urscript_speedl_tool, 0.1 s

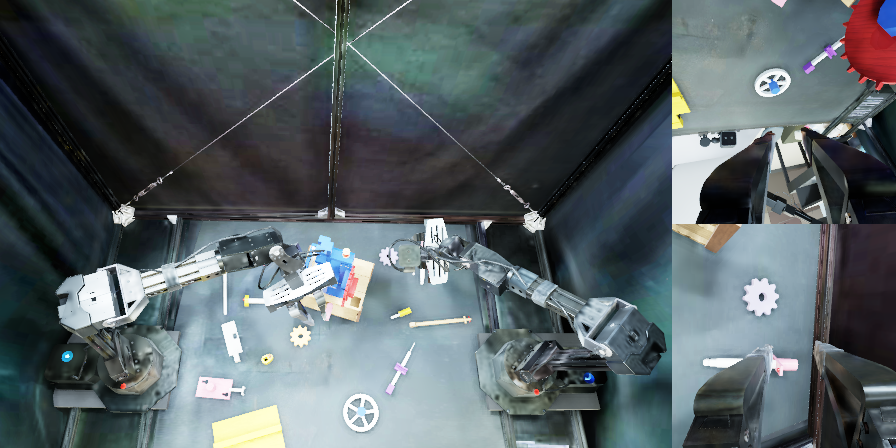R 233 1087 491, -39 81 44, -7 -50 86, 32. L -8 998 282, 38 85 -35, 90 -25 36, 20. Camera 1231, 3 89 45, 100 -3 0

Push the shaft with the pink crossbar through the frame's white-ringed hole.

speedl(in_tool([-0.067, 0.023, 0.039, 0.54, -0.22, -1.29]), a=5) # right
rq_move(114) # right
speedl(in_tool([0.000, 0.000, 0.000, 0.00, 0.00, 0.00]), a=5) # left
rq_move(169) # left
